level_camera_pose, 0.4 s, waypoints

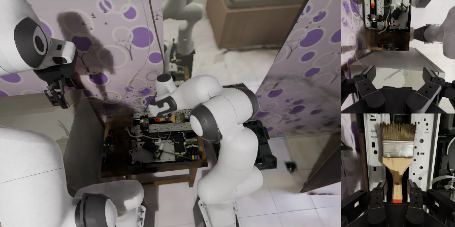R -51 1012 678, 0 100 0, 8 0 -100, 37. L -354 507 427, 0 100 0, 10 0 -99, 85. Camera 1135, -2 82 57, 100 3 0
R487753419500600500508500400037 L412627357500600500510500401085

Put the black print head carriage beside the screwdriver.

R480745412500600500560500420074
